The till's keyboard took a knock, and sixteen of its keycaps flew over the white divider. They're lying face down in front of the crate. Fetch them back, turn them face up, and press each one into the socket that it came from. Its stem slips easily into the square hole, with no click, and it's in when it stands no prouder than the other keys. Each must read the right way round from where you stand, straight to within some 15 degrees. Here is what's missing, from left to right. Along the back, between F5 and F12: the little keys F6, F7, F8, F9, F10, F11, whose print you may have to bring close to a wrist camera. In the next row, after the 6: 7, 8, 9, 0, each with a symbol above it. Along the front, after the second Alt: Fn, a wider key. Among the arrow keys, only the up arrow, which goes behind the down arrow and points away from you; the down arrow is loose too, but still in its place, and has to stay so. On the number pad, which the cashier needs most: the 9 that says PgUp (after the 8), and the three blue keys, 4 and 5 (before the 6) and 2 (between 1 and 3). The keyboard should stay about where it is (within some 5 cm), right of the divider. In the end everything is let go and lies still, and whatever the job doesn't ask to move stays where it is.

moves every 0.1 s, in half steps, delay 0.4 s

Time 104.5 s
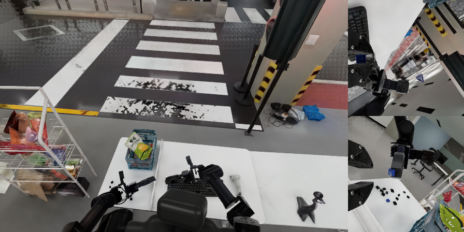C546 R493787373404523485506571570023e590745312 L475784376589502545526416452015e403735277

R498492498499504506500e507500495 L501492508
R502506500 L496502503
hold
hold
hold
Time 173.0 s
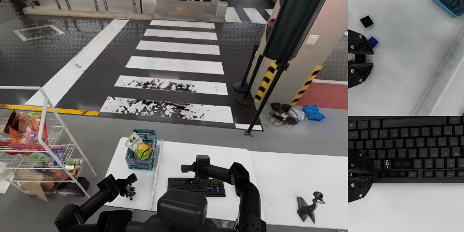C546 R551827395500600505500495600004e593714339 L434832368530594517551500414015e395724289

R499506494
R499506494
R499506494
R499506494
R499506494
R499506494
R499506494
R499506494
R499506494
R499498494
R499488494
R499490496498500500513
R500494502500500500513
R500500502500500500510
hold
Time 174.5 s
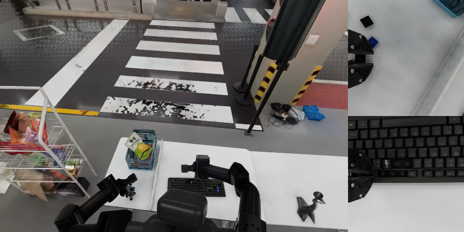C546 R551827394500600505500495600004e593714339 L434832368530594517551500414015e395724289

hold
hold
hold
hold
hold
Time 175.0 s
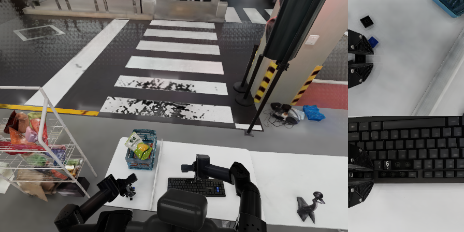C546 R551826394500600505500495600016e594713339 L434832368530594517551500414015e395724289

hold
hold
R500504502
R501510504
R502512502
R504512497
R502506498
R500504498
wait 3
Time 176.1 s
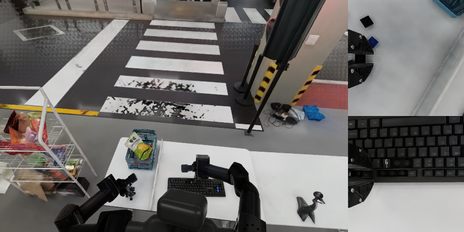C546 R551827395500600505500495600016e593714339 L434832368530594517551500414015e395724289

R502502498500500500484
R502502498500500500484
R502502500500500500489
R502502500500500500492
R502502500500500500492
R502502500500500500492
R502500500
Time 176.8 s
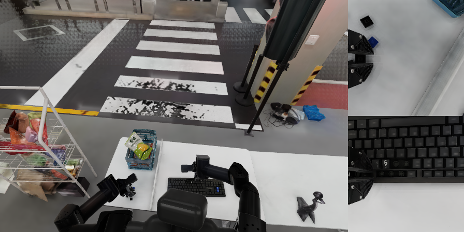C546 R551827395499600504499496600008e593714339 L434832368530594517551500414015e395724289

hold
hold
hold
hold
hold
R502498498
R503498495
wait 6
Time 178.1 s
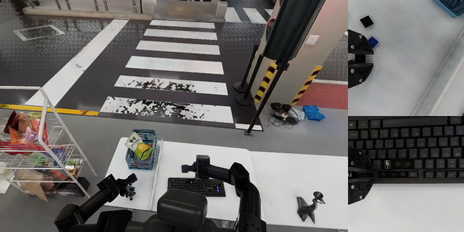C546 R552827394500600505499495600008e593714338 L434832368530594517551500414015e395724289

hold
hold
R496500503
R494500503
R494498503
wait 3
R500500502500500500514
R500500502500500500506
hold
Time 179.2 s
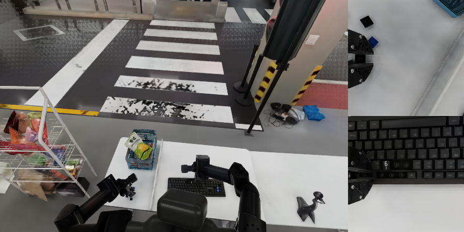C546 R551827394499600504499496600008e593714339 L434832368530594517551500414015e395724289

hold
hold
hold
R500494500
R500490500
R502492500500500500492
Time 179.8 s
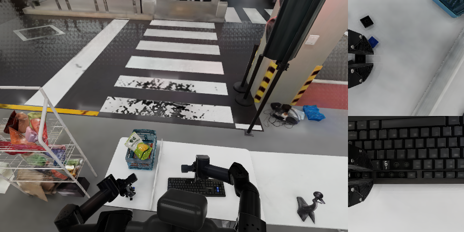C546 R551827394499600504499496600014e593714339 L434832368530594517551500414015e395724289

R504498499500500500492
R504504499500500500495
R502508500
R504510497
R501512496
R502508498
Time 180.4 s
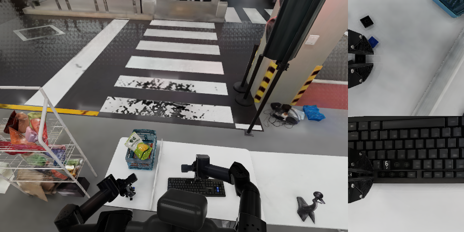C546 R551826394499600504499496600005e593713339 L434832368530594517551500414015e395724289

R500504498
hold
R502504498
R502504498
R502504498
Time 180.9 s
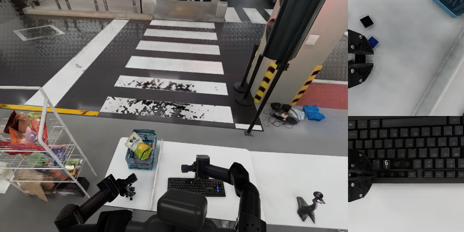C546 R551827395499600504499496600003e593714338 L434832368530594517551500414015e395724289

R502502498
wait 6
R497488496492506513521 L502488500498496484490
R495476495484512527521 L504476499495494470490
R477462497483516533516 L505466505495490468490
R453452497485518533506 L526458508495490466490
R434454490485516535500 L540454512497492466490
R433456486485514535500 L540456512497492466490
R435460486485514535500 L544458509495492466490
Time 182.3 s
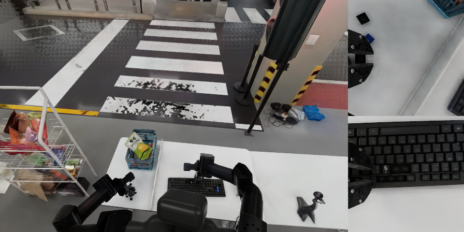C546 R550825392488599496504504600020e597714337 L436828368543589516553490416015e394723288

R435460488483516533500 L542458510495492466490
R435462486483516533500 L544456511494492464490
R435460488485516535500 L542458512494490464490
R437460486483514535500 L543458514495490466490
R439462485483514533500 L542456512495492466490
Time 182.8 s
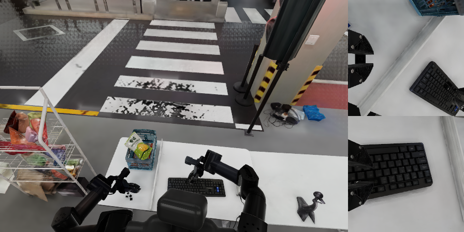C546 R535816387458590485514523596023e601715335 L447817370567572516552469421015e395724287

R437460488485516533500 L542454512494492464490
R435458484483516533500 L540454512496490464490
R439458485483516533500e494536477 L540454512497490466490
R439458487483514535500e492538475 L540454508494492464490
R437452486483516535500 L538452508494492464490
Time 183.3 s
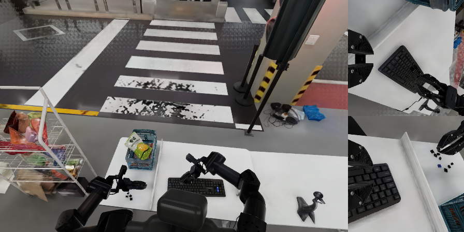C546 R519807381432570479517543589023e601720332 L460805372586548518544449426015e398729287

R439452487483516535500 L536452511495492466490
R441450487483514535500 L536450509494492464490
R443450487483514533500 L535450507492492465490e531530489
R448444488483516533500 L531450505492492465490
R452440489483516533500 L530442508494490464490
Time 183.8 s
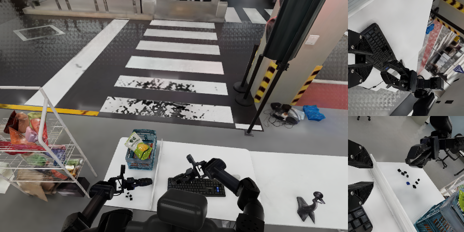C546 R504797376412543481513561578023e600728326 L470792374595519524530434432015e403735286

R458436490485516535500 L525442506494492464490
R465430493485516535500 L525442504494492464490
R481456497491508520500 L512466502497496480490
R494482503499502506500 L504492499
R499490508
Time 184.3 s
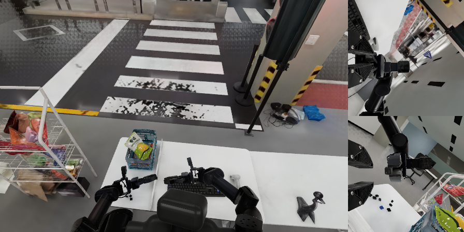C546 R490784372401513489502576566023e599736319 L479778376595489530511423437015e410741284

R499492508
R499492508
R499492508
R499494506
R499496504
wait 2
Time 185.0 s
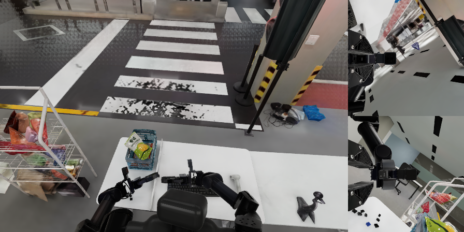C546 R487778371400501493496579561023e599739316 L482772377592479533503421439015e412744282

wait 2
R498498502484500499500 L499500496514500502490
R498498502469500499500 L499500494531500501490
R497498505465500497500 L503502495535498501490
R497500507465500497500 L505504495535498501490
R497498507465500497500 L503502493535500501490
R499498506465500497500 L503502495535500501490
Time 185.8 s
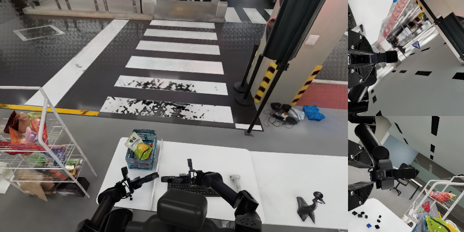C546 R487777371400500493497583555023e598739317 L481772376592477531504426433015e413744283

R499498506465500497500 L503502495535498503490
R497498509465500495500 L503504495535498503490
R497498507465500497500 L503504495535500501490
R499498506465500497500 L504504497535500501490
R499502506465500495500 L502502498535498501490
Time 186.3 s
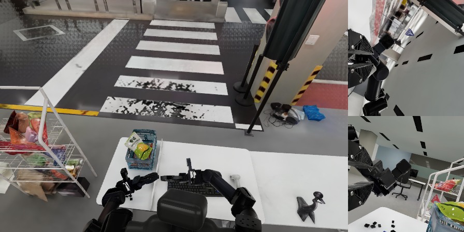C546 R486776372400500493498597526023e594737321 L481773375593470522505451413015e420748286

R499500508465502497500 L500502498535498503490
R493500505480502499500 L500502502520498501490
R488502500494500499500 L501500506506498499490
R490498498
R494498499 Le487494506
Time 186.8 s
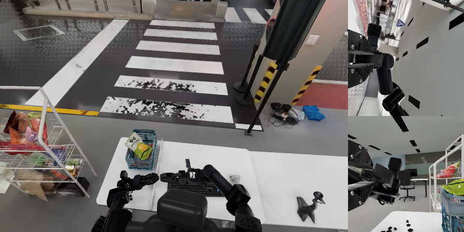C546 R485776373400500493501600494023e589736325 L481773372593466511505482402015e428751292

R494502501 Le485492506
R494500499 L505506495
hold
R500502498500500500485
R502502500500500500485
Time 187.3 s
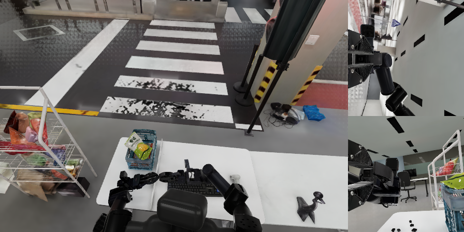C546 R483776373400500493501599488023e586735325 L481773373593465511507488401015e430751295

R502502498498500500488
R500500498498500500494
R500500498500500500494
R500500498500500500494
hold
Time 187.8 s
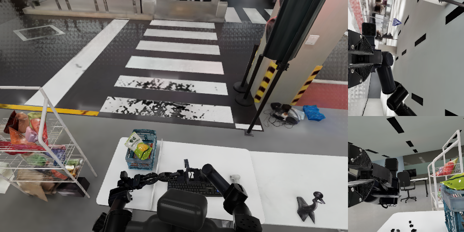C546 R483776374400500493501599488015e585735326 L482773373593465510506487401015e429751295

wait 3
L498500500500500500514
R502500500 L498500500500500500510
R516500500511490492490 L488500500498498510500
R533504503522482482490 L480500499493496521495
R558506507523480480490 L463502498493494521494
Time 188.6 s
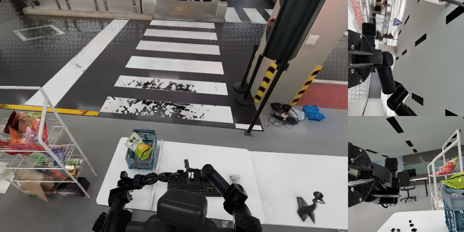C546 R483776373400501494501599488015e586735326 L482773373593466510506487401016e428751295

R571508511520484483490 L462506490495498519495
R564512510516486485490 L466508491494498515500e453474481
R562514510516486485490 L465510493494496515500e455472485
R568518510518484485490 L466518489495498517500
R566518510518488485490 L468518491494498515500
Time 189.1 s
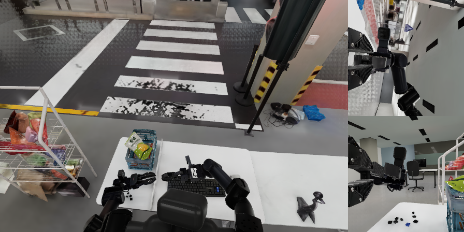C546 R490777373402511483511599501015e588729330 L477774373597478515511485402020e420747290

R562518510518488485490 L469520495494498515500
R568520508518484485490 L467524495495496517500
R562518510516486487490 L467522495495496517500
R562520510516486485490 L469522493495496517500
R568526510518484483490 L469526495495496517500
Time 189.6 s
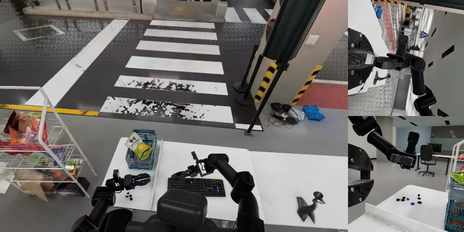C546 R506781374407526473522596517015e593721334 L468778372598493519517482403019e410741287

R560520511518486487490 L471524494494498515500
R562522508518486487490 L471526494494498515500
R568526508518484485490 L469528495495496517500
R562522508516488485490 L473526494494496515500
R560522509516488485490 L473526494494496515500
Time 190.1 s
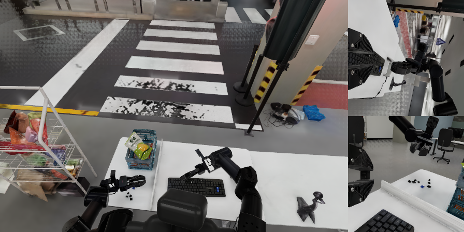C546 R522787376416542466530589534015e597716336 L460784372597509522524481405019e404736284

R568524510518484485490 L471530494493496517500
R562522508516486487490 L473528494495498517500
R562522508516486487490 L475528494495498517500
R566526508518484485490 L473532494493496517500
R560524509516486485490 L477530494494496515500
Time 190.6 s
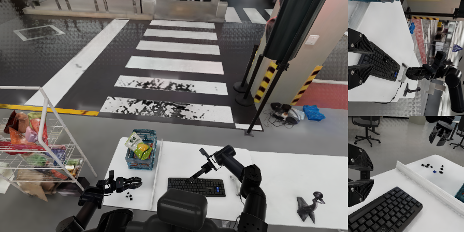C546 R537793378426557463535579551015e602712336 L452791371594524525530480407019e400732283

R562524507516486487490 L477530494494498515500
R566528508518484485490 L474534492493498517500
R562526508516488485490 L477530494494496515500
R558524509516486487490 L478532491494496515500
R566528508518484487490e522504484 L476538492493496517500
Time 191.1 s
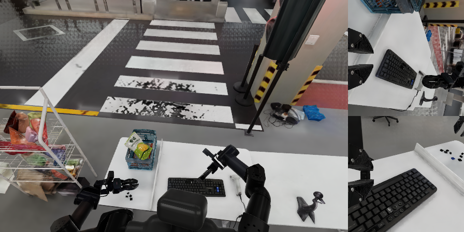C546 R553799379439570463535566567015e606710335 L445799371588539527536481409019e396727282

R562528507514486488490e520506485 L479532493492498515500
R556528505514488488490 L481530493494498515500
R560532507518486485490 L479534495495496517500
R561530505516486487490 L481532493494498515500
R557532503514486488490 L482534491492498515500
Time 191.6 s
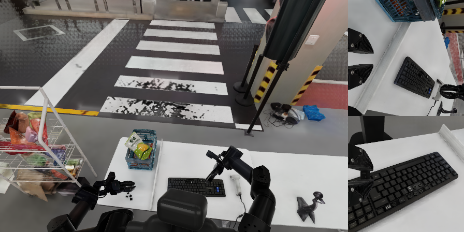C546 R569807381453582468532550580015e611709332 L439807370580553528543483411019e394724282

R559536505516486485490 L479534495493496517500
R557536503514486486490 L481530497494496515500e501502496
R547532501516484485490 L483532495495496517500e502504498
R537526502518484485490 L484532499495496517500
R526518498512486488490 L490524498496498513500
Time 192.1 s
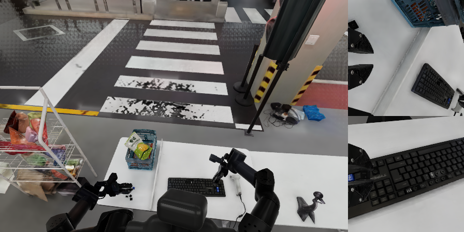C546 R582814384467591476527534590015e616709329 L433816369570565528548485414019e393722282

R520516499516484487490 L490520498494496515500
R519514503520482485490 L491520495493496519500
R512508498512488488490 L498510498494498515500
R508506499514486488490 L502508498494498515500
R513508504522480482490 L498512498493496521500
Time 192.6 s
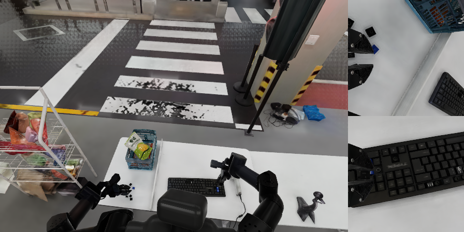C546 R592821385481597486517518597015e619709326 L428823368559576527553489416019e393722282

R508506497512486488490 L502506498496498513500
R503506495507490493490e508506489 L504504499496498513500
R511506504511490492490e508508487 L495510497493496519500
R506510499507496495490 L504506499493496521500
R506510499 L502506500494496523500
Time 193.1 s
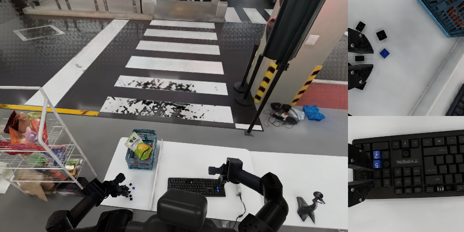C546 R595824385495600499504501600015e623708323 L426827368544586525558494419019e392720283

R504506501 L508504501496498513500
R504502501 L510500500
hold
hold
hold
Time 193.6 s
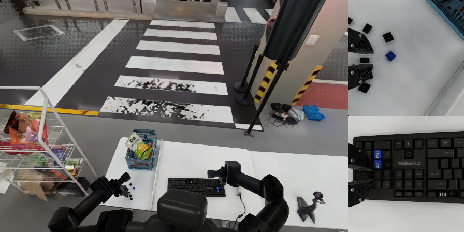C546 R596826385499600504500496600015e624709321 L424829368528594522562500421019e392721286

hold
R502506500 L502506498
R500512500 L502512498
R498512498 L502512498
R498508498 L502508502
R500508498 L500508502
R500506498 L502506502
hold
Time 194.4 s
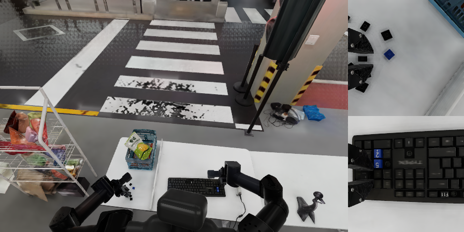C546 R596827385500600505500495600015e623710321 L425831367527594521562500422019e393722286

hold
hold
hold
L500500500500498500482
R498500500 L500500500500498500482
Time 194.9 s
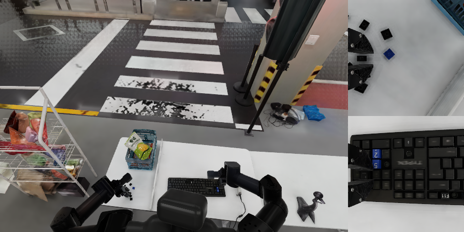C546 R596828385500600505500495600015e623711321 L425832368527594521562500422019e394723286

L500500500500500500489
L500498500500500500492
L500498500500500500492
L500500500500500500492
hold
hold
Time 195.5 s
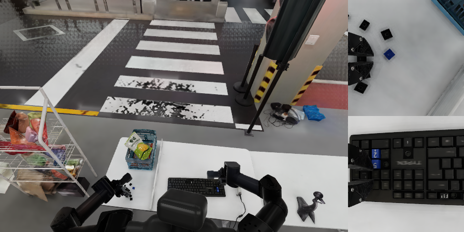C546 R596828385500600505499495600015e623711321 L425832368527594521562500422009e394723286

R500500500500500500514
R500500500500500500506
hold
hold
hold
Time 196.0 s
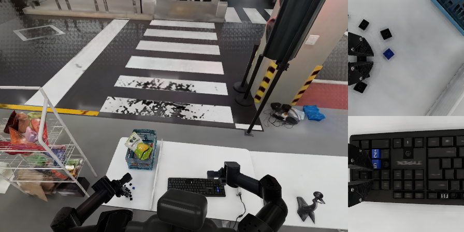C546 R596828385500600505500495600015e623711321 L426832368527594521562500422009e394723286

hold
R500496500
R500490500
R502490500500500500486
R504494501500500500486
R504502501500500500490
R502506502
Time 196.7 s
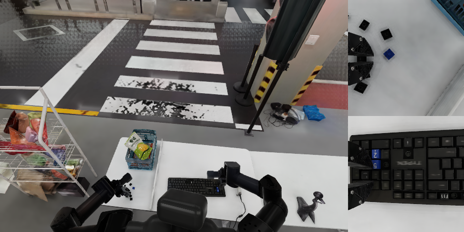C546 R596828385500600504500496600021e623711321 L425832368527594521562500422009e394723286

R500508500
R498508498
R500506500
R500504500
R500504498
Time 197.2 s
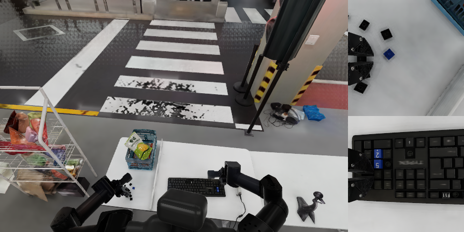C546 R596828385500600505500495600003e623710321 L425832368527594521562500422009e394723286

R499504496
R499504496
R500504498
R500504498
R499504496
R499504496
R500504498
R499504496
R499504496
R499504496
R493488495492504513521 L502486500498498484492
R485472494484510529521 L504474501497494470492
R470462503486514528516 L505468507498492472492
R450464504489514522506 L521468507498494474492
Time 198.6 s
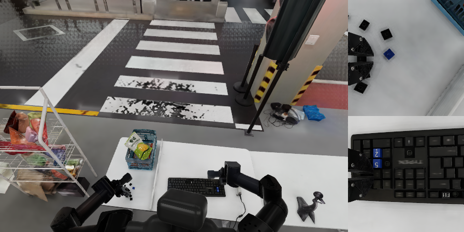C546 R596828385500600505500495600003e623710321 L425832368527594521562500422009e394723286

R433468498491508522500 L532468509500496476492
R431472497491508522500 L532470509499496478492
R430476495489510522500 L538470508498496476492
R432478492487508522500 L538470510500496476492
R434478494487508522500 L534470511500496476492
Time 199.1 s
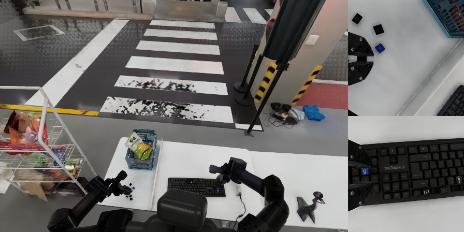C546 R588822383479598494509508599023e624710321 L430825368547586520563483424009e393721285

R432478494489510522500 L538470508498496476492
R434478494489510522500 L536470509499496478492
R434478494489510522500 L536468511498496476492
R432480494489510522500 L536468511498496474492
R432480492489508522500e486526498 L536470511500494476492
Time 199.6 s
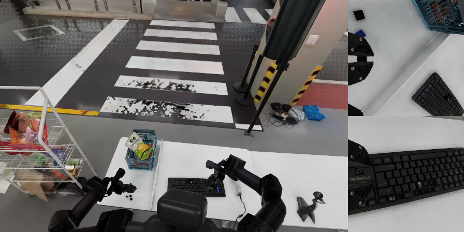C546 R570816381459590486514521597024e621711323 L439818369564574521560469427009e394723284

R434480492487508522500e483528497 L536470513500494476492
R430478493488510524500 L538468508498496476492
R434478494489510522500 L534470509499496478492
R434480492489510520500 L534466511500496476492
R432478492487510522500 L536466511500496474492
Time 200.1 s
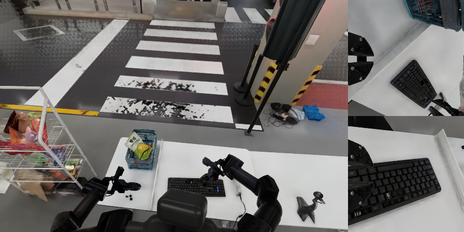C546 R553811379441579481517534593024e618715323 L449810371577559522555455429009e396726284

R434478492487510522500 L534468511498496476492
R436478494489510522500 L534466511498496476492
R432476494489510522500 L536464511498494476492
R434478492489510522500 L534468509498494476492
R436476492487510522500 L533468507498496476492
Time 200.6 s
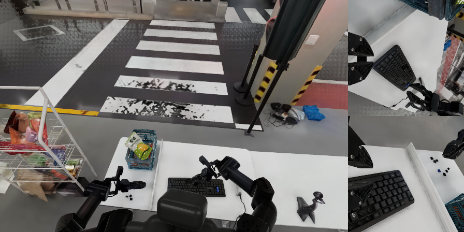C546 R536805377425563479516548586024e614721323 L458803372588542523545442432009e399730284

R434474492487510522500 L531466507498496476492
R436474494489510520500 L530464509498496476492
R436472494489510522500 L530464508498496476492
R436470492487510522500e474534486 L531462507498496474492
R436472492487508522500 L530462508498496476492
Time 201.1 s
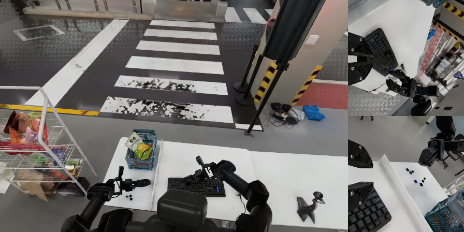C546 R519799375413545481513560579024e609726322 L467795374594523526534432435009e403735284

R428458493486512526500 L532454509498494472492
R418448493485514531500 L536442509499494466492e533528491
R422432490483514533500 L535438505498496464492e535530489
R429422489483514535500 L527434506498494464492
R463452496491508520500 L513458506499496478492
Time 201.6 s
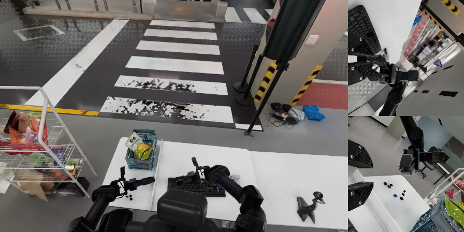C546 R502791373404525485507570571024e603733320 L475785375596502529521425437009e407739283

R487486496497502507500 L506486501499500494492
R501498504 L498496502
L498496502
L498496502
hold
